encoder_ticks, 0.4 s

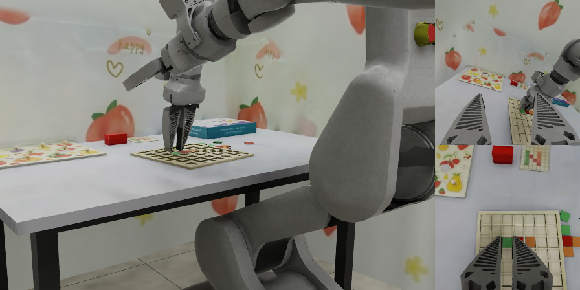R joints 10 -1 -119 -72 166 -21 -55, 525 96 25, 22 3 -98, 15 -99 0, 25. L joints 156 4 -13 -168 -37 25 9, 369 240 207, 94 -4 -34, 8 -94 34, 119. Camera -440 707 230, 78 -60 -18, -61 -79 1
2156,2038,696,1226,3939,1806,1421,25,3823,2089,1898,134,1627,2337,2153,119

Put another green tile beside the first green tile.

2187,1987,680,1215,3874,1697,1496,29,3823,2089,1898,134,1627,2337,2153,119
